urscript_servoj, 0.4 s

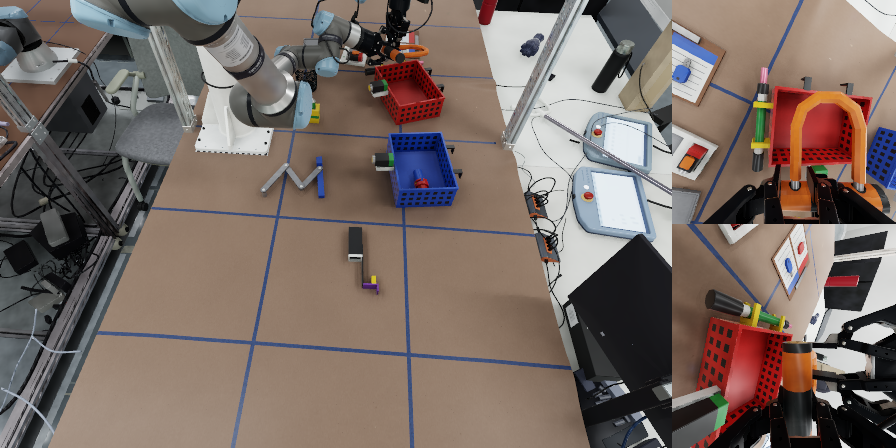R joints 16 -19 49 -41 49 -57, 552 237 185, 83 28 -48, 35 41 84, 35. L joints -56 -117 -95 -104 -137 -79, 556 295 193, -2 -26 -97, 42 -88 22, 40. Camera 416 -1124 1014, -3 58 -82, 100 6 1
servoj([0.2794, -0.3301, 0.8472, -0.7132, 0.8557, -0.9906]) # right
rq_move(153) # right
servoj([-0.9802, -2.0353, -1.6506, -1.8124, -2.3829, -1.3855]) # left
rq_move(139) # left

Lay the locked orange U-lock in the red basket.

rq_move(255) # right
servoj([-0.9625, -2.0399, -1.6218, -1.8549, -2.3703, -1.4043]) # left
rq_move(140) # left
